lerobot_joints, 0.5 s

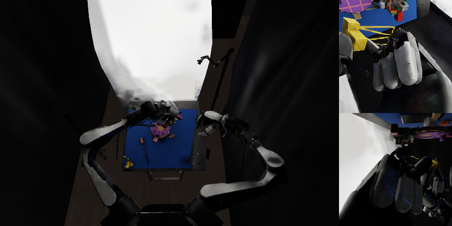R joints -35 -37 68 126 -40 -143, 393 -193 172, -36 91 -20, -93 -35 7, 27, tips 47 100 66, 49 47 72, 27 75 4, 40 74 -11, 54 71 -26. L joints -13 -83 65 11 55 58, 419 2 207, -47 -8 -88, 60 -76 -25, 17, tips 31 -96 70, 28 -55 72, 13 -73 13, 26 -76 -3, 41 -77 -14. Camera -139 -24 1206, 53 0 -85, 0 -100 0
{"right_j1.pos": -34.6, "right_j2.pos": -37.1, "right_j3.pos": 67.7, "right_j4.pos": 125.8, "right_j5.pos": -39.8, "right_j6.pos": -142.9, "right_grip.pos": 28, "right_thumb_x.pos": 46.7, "right_thumb_y.pos": 100.3, "right_thumb_z.pos": 66.0, "right_index_x.pos": 49.1, "right_index_y.pos": 47.4, "right_index_z.pos": 71.6, "right_middle_x.pos": 27.2, "right_middle_y.pos": 74.8, "right_middle_z.pos": 3.5, "right_ring_x.pos": 40.2, "right_ring_y.pos": 74.4, "right_ring_z.pos": -10.9, "right_little_x.pos": 53.9, "right_little_y.pos": 71.0, "right_little_z.pos": -25.8, "left_j1.pos": -13.2, "left_j2.pos": -83.0, "left_j3.pos": 65.2, "left_j4.pos": 10.6, "left_j5.pos": 54.8, "left_j6.pos": 57.9, "left_grip.pos": 18, "left_thumb_x.pos": 30.8, "left_thumb_y.pos": -95.8, "left_thumb_z.pos": 69.8, "left_index_x.pos": 27.8, "left_index_y.pos": -54.7, "left_index_z.pos": 72.3, "left_middle_x.pos": 13.3, "left_middle_y.pos": -72.9, "left_middle_z.pos": 13.5, "left_ring_x.pos": 26.3, "left_ring_y.pos": -76.2, "left_ring_z.pos": -2.5, "left_little_x.pos": 41.4, "left_little_y.pos": -76.9, "left_little_z.pos": -14.5}

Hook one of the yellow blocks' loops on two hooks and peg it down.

{"right_j1.pos": -23.8, "right_j2.pos": -45.6, "right_j3.pos": 67.7, "right_j4.pos": 109.6, "right_j5.pos": -34.1, "right_j6.pos": -132.5, "right_grip.pos": 32, "right_thumb_x.pos": 46.7, "right_thumb_y.pos": 99.7, "right_thumb_z.pos": 66.0, "right_index_x.pos": 49.1, "right_index_y.pos": 48.0, "right_index_z.pos": 71.4, "right_middle_x.pos": 27.2, "right_middle_y.pos": 74.8, "right_middle_z.pos": 3.5, "right_ring_x.pos": 40.2, "right_ring_y.pos": 74.4, "right_ring_z.pos": -10.9, "right_little_x.pos": 53.9, "right_little_y.pos": 71.0, "right_little_z.pos": -25.8, "left_j1.pos": -12.0, "left_j2.pos": -80.2, "left_j3.pos": 61.1, "left_j4.pos": 23.5, "left_j5.pos": 56.9, "left_j6.pos": 45.5, "left_grip.pos": 0, "left_thumb_x.pos": 30.8, "left_thumb_y.pos": -95.8, "left_thumb_z.pos": 69.8, "left_index_x.pos": 27.9, "left_index_y.pos": -54.6, "left_index_z.pos": 72.4, "left_middle_x.pos": 13.2, "left_middle_y.pos": -72.9, "left_middle_z.pos": 13.4, "left_ring_x.pos": 26.3, "left_ring_y.pos": -76.2, "left_ring_z.pos": -2.5, "left_little_x.pos": 41.4, "left_little_y.pos": -76.9, "left_little_z.pos": -14.5}
